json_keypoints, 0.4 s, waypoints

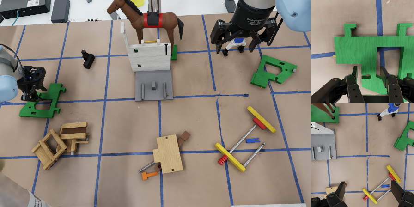R 543 -228 315, 0 1 -100, -1 -100 -1, 87. L 581 516 24, 0 0 -100, -100 9 0, 46. Camera 175 -20 791, 40 4 -91, -2 -100 -5
{"right": {"points": [543.0, -228.7, 435.1, 543.5, -174.4, 315.4, 542.1, -281.4, 314.7]}, "left": {"points": [580.7, 515.7, 144.3, 547.5, 519.3, 24.4, 613.6, 513.2, 24.3]}}

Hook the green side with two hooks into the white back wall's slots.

{"left": {"points": [580.6, 515.1, 135.4, 547.4, 518.7, 15.5, 613.6, 512.6, 15.4]}}
